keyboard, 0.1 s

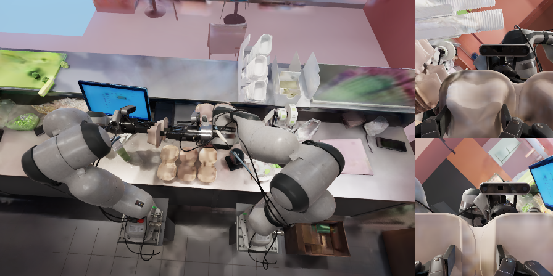R -193 862 492, -100 0 6, 4 71 70, 53. L -215 903 536, 100 0 -7, -5 -71 -71, 66. Camera 1250, 1 88 47, 100 -2 0

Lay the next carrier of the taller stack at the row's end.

R> a4 w1
